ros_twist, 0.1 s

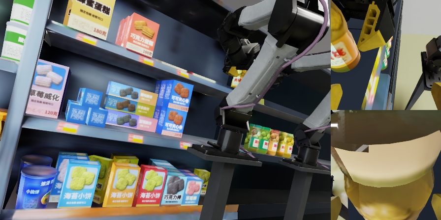R 252 -60 305, 28 90 -34, 95 -31 -4, 94. L 160 25 308, 17 -90 -40, -98 -17 -4, 93. Camera -401 646 91, 88 -47 1, -46 -86 23

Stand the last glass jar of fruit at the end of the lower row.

right_twist: {linear: {x: 0.001, y: -0.142, z: 0.027}, angular: {x: -0.08, y: 0.06, z: -0.51}}
right_gripper: {position: 0.094}
left_twist: {linear: {x: 0.140, y: 0.028, z: 0.034}, angular: {x: -0.09, y: 0.06, z: -0.17}}
left_gripper: {position: 0.094}
